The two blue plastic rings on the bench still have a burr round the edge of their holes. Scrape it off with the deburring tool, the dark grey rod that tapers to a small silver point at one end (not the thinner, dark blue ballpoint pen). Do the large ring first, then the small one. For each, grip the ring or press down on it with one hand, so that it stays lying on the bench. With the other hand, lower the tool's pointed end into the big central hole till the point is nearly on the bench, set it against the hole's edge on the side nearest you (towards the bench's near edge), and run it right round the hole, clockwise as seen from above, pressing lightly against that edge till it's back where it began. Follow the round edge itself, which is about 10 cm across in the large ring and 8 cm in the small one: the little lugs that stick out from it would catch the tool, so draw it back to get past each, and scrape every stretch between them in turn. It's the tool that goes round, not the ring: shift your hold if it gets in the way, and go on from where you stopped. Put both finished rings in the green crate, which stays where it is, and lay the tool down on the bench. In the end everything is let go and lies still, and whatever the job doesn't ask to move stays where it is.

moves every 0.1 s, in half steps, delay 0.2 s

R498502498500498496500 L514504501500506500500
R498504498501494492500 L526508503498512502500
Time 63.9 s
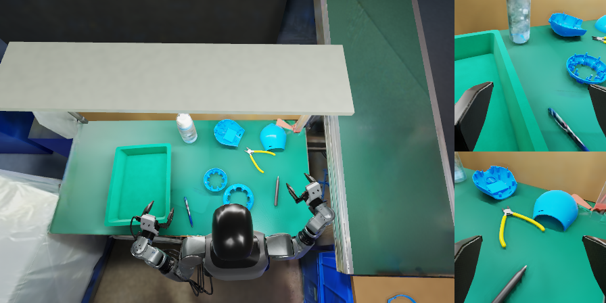C570 R569741311454529584588503547082e567751243 L435743284532526591595499467082e455753222

R494510495504486482500 L560520506498526504500
R493514493505480474500e519484470 L586528506495536506500e515488471
R489520491508472463493e526476462 L620540510493552507494e515486467
R483518490510464455493 L646542512495564508494
R479518490513456449492 L661544516497572508492
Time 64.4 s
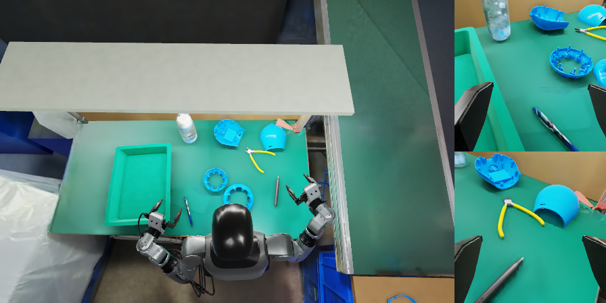C570 R568744309452534580584492554081e568750240 L446747285544530584589499454081e457753220

R483520488514454443495 L662550512493572509495e477496512
R487526487512452439493e534466483 L660554512493570509494e461500526
R487528485512452435495e538458484 L658556509493568507500
R485528485513448433494 L640558508494554503500
R485524488517448433500 L622562508493542505500
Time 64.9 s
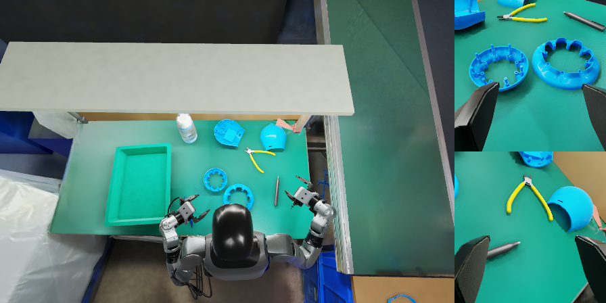C570 R565750306444550566552460575069e573744236 L478757289578538550554501416070e454752221

R489526487515446429494 L590562505494526503500
R491526485513444427495e534454501 L568556505496516502500
R493526485513444427493e536448501 L542540502498508500500
R491526485515444427500 L528524503
R487524489517446431494 L514510501
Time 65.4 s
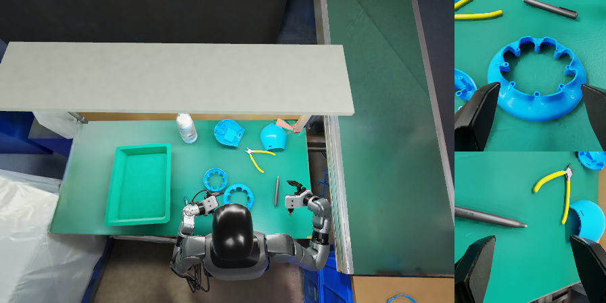C570 R562756302453573550492440580059e580737235 L499770291586542529533498406070e454756231

R489524489515446429500 L510500501
R493522489513448431494e515474512 L506496501
R493522489515448433500e513476511 L506494501
R493522489514452437494 L506494501
R491524491514454439495 L506494503
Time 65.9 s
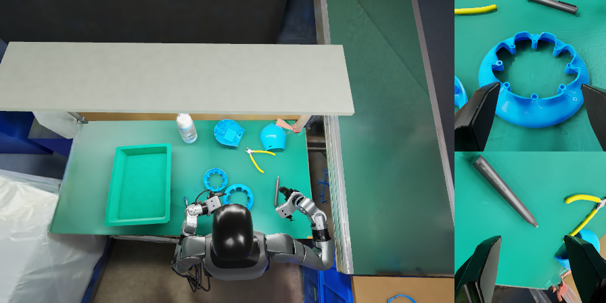C570 R560763298476587542433454558050e584731237 L501773291586542528532498405070e455756231

R493524493512458443493 L504494502
R495526491511460445500 L502496500
R497532492509468453495
R497536494508472461500
R498538498507482475500
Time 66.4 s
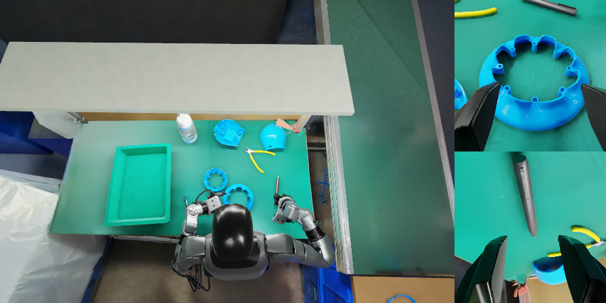C570 R557769295499589545405485528040e584731239 L502772291587542528531499405070e455757232

R500538500504488482500
R502530502503494490500
R504524502503496494500
R504512504
R504506502
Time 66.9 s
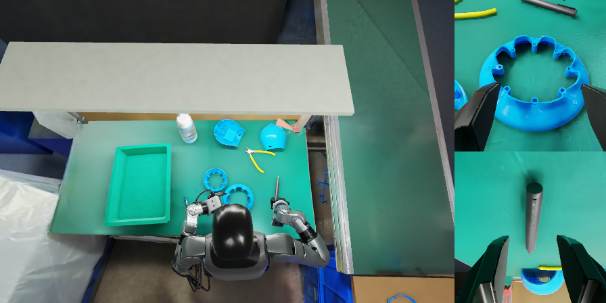C570 R556777294507588548401499516038e582735239 L502772291587542528531499405070e455757232

hold
hold
hold
hold
hold
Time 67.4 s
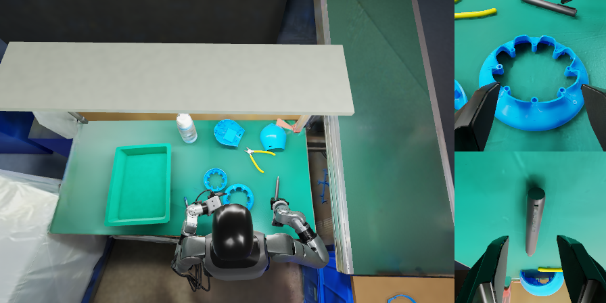C570 R557778295507587548401500515038e581736239 L502772291587542528531499405070e455757231

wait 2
R503500510 L504506502
R502502516 L506510505
R505508535500500500495 L507522509502498500500
R504516547498500500495 L509528513
R507524555498500500493 L507530509
R509530553496500500495 L503528506
R508530543498500500494 L498522502
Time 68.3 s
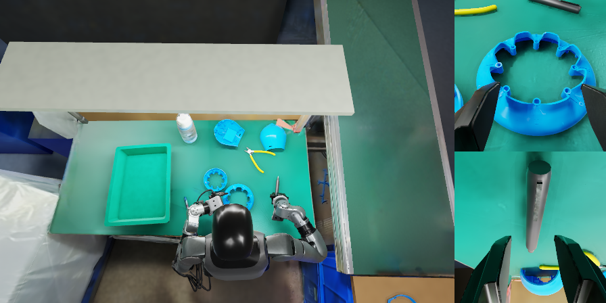C570 R557779302507587549401499516033e581737244 L503776292587541529532499405070e456757232

R507528535 L496518500
R504520520 L494520499
R503512514 L492522499
R499504508500498498473 L492520499494496503500
R499502506500498498473 L492520499494496503500
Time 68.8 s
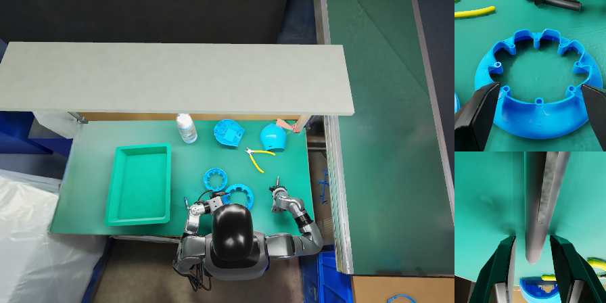C570 R559785309507587548401499516027e579740250 L504777293588539529530503405069e457757232

R496502502500498500486 L492518501494496503500
R496502500500498502486 L492518501494496503500
R496502500500498502486 L492518501494496503500
R496500500498500502490 L492518499491496505500
R496498498 L492518499491496505500
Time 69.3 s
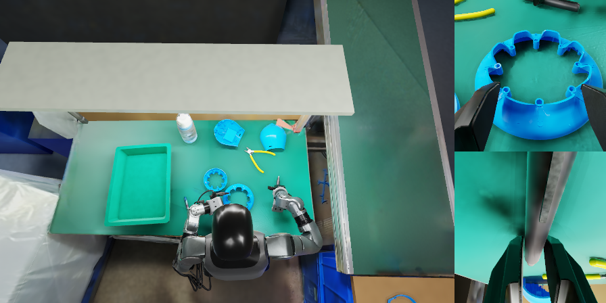C570 R559785310508587549401500516014e579740251 L504777293588537529529504404069e457757232

R496482498493508511490 L492520499491496505500
R492466497488516519490 L492520501491496505500
R484446498481528534490 L492520501491496505500
R476434498478536542490 L492520499491496505500
R465438493471544553490 L492520499493494505500
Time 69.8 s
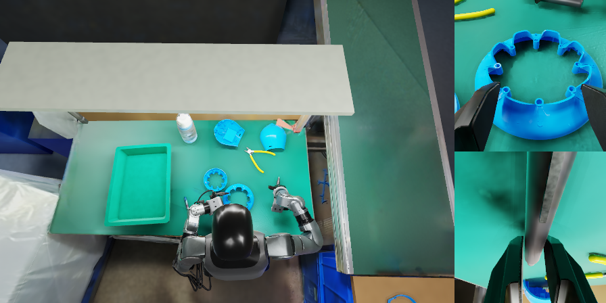C570 R558783309505590543403495522014e579739252 L504777293588537529529504404069e457757232

R455442490468550557490 L490520499493494505500
R451446487466552561490e512476517 L492518501493496505500
R447446487464554563490e515474512 L492518503493496505500
R447448487464554561490 L492518501493496505500
R439450486464554565490 L492520501493494505500
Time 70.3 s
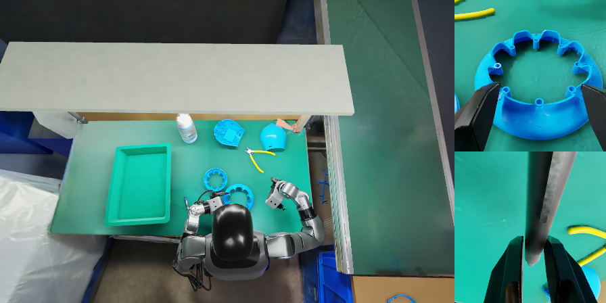C570 R551771307482595524423471557014e580737256 L504777293588537529529504404069e457757232

R445448489466554563490 L492520501493496505500
R447446489466552561490e507494495 L492520501493496505500
R439454484466552559490e507494491 L492518501493496505500
R428464479464550559490 L492520501493494505500
R406478473464550561490 L492520501493494505500
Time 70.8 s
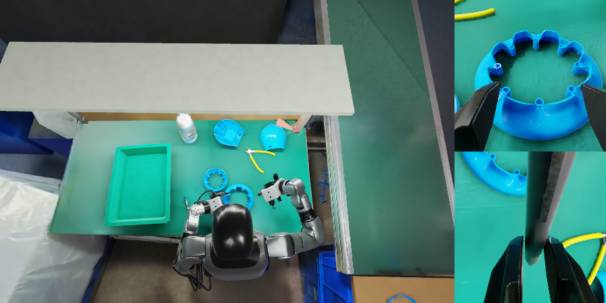C570 R539761304448584514469466589014e579738256 L504777293588537529529504404069e457757232

R398486470464550557490 L490520501493496505500
R399500468467546551490e462546478 L492518501493496505500
R405510467467542547490e455546471 L492518501493496505500
R425524469474530536490 L492518501491494505500
R442532472481522526490 L490520501491494505500
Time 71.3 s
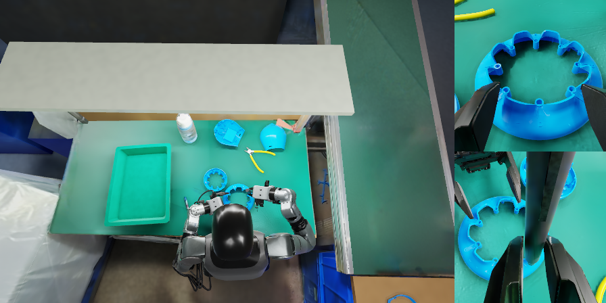C570 R519758299423560521517487598014e574745251 L504777293588537529529504404069e457757232

R468538481493510511490 L490520501491494505500
R483540488 L492518501493496505500
R493530493 L492518501493496505500
R490520495 L492518501493496505500
R490506497 L492520501493496505500
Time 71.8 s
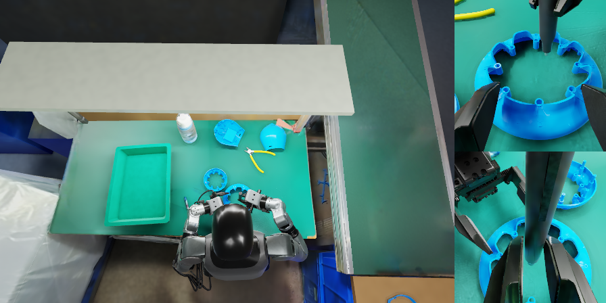C570 R511766294418551527532502595014e568750243 L504777293588537529529503404069e457757232

R492500497 L492520501493496505500
R492496495 L492520501493496505500
R492496495 L490518501493496505500
R492496495 L490518501493494505500
R492496495 L492518499491494505500
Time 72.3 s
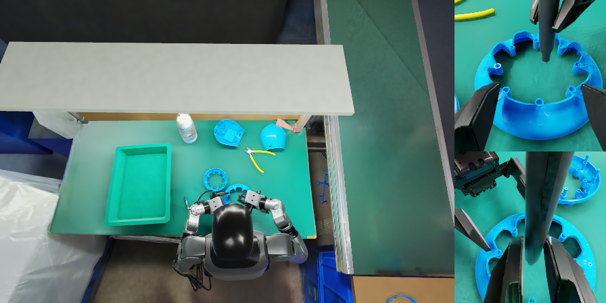C570 R511768294418551527532501595014e568750241 L504777293588537529529504404069e457757232

R494496497 L492520501493496505500
R496496500 L492518501493496505500
L492518501493496505500
L492518501493496505500
L490520501493496505500
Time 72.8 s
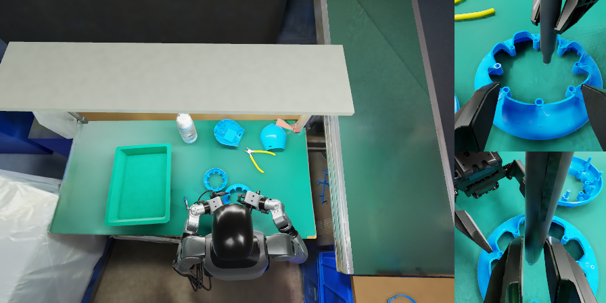C570 R510768294418551526531501595014e567750241 L504777293588537529529504404069e457757232

L490520501493496505500
R501508494490498501490 L490522499491496505500
R499516488482498500490 L490524497487494507500
R502522480474500497490 L486532495485494507500
R501524474472500499490 L484536494481494508500
R501516472480500500490 L482538494481496508500
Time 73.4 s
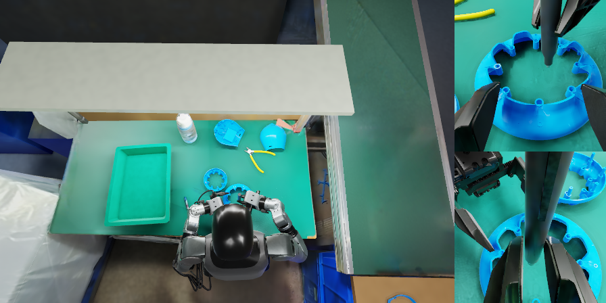C570 R510769293418552523531505595014e567750242 L504777293588537528529503404069e457757232

R499508474490498501490 L483540492481496510500
R500504476 L483540492483494510500
R500502482 L483538492483494510500
R501502486 L483538492483494510500
R501502490 L483538492485494511500
